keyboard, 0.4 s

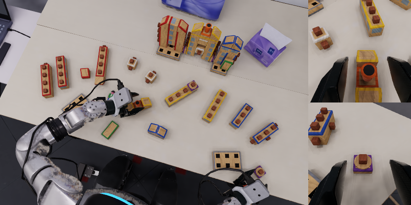R 341 811 -16, 76 39 52, 56 -1 -83, 54. L -54 789 240, 81 50 31, 36 0 -93, 48. Camera 857, 0 96 29, 100 0 0

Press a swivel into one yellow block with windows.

R> f1
